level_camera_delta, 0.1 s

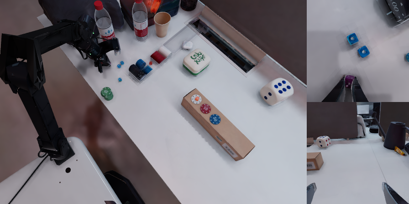R 226 595 -211, 77 5 63, 63 3 -77, 88. L -200 728 493, 37 93 8, 23 -1 -97, 12. Camera 747, 0 92 39, 100 0 0

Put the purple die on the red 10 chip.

R500500500 L515470492501500500488
